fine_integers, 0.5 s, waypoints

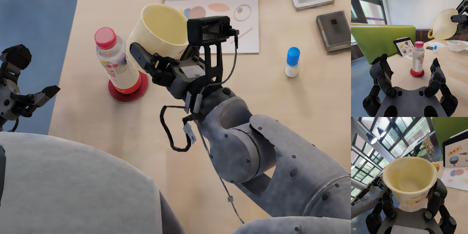R 409 -49 242, 77 64 1, 51 -62 -60, 98. L 405 185 176, 67 -72 21, -73 -68 0, 103. Camera -5 -200 867, 40 16 -90, 6 -99 -14
40950,-4943,24175,-17471,-420,-13920,9787,40483,18464,17621,15250,-6667,18838,10315

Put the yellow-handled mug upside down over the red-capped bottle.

41486,560,29503,-15415,1072,-10799,7241,40482,18453,17621,15226,-6665,18847,10298
